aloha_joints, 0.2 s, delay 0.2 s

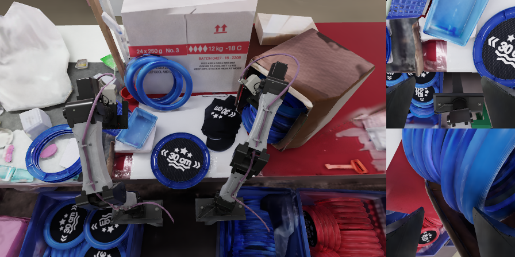R joints -24 108 124 -78 1 -66, 368 -400 278, 43 -22 -88, 55 -71 44, 62. L joints 11 85 111 -87 5 10, 272 233 315, 48 0 -88, 0 -100 0, 87. Camera -122 -49 995, 48 -2 -88, -3 -100 1
[0.185, 1.482, 1.933, -1.527, 0.085, 0.166, 1.00, -0.428, 1.879, 2.165, -1.357, 0.021, -1.149, 0.72]

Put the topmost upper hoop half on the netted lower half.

[0.185, 1.482, 1.933, -1.527, 0.085, 0.166, 1.00, -0.441, 1.900, 2.195, -1.339, 0.033, -1.199, 0.72]
